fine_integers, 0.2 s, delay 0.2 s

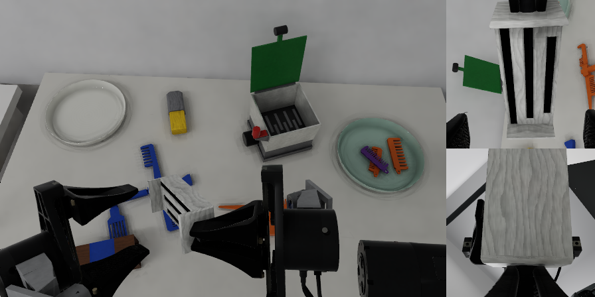R 189 56 338, 0 99 -16, -66 -12 -74, 13. L 204 144 315, 62 -66 -42, -64 -12 -75, 73. Camera 89 31 688, 50 4 -86, 7 -100 0
18934,5641,33821,-16480,6277,5314,1282,20351,14427,31499,-16039,20155,-16319,7314

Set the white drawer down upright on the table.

18929,5636,33834,-16469,6262,5301,0,20129,14361,31099,-16123,20183,-16373,7356
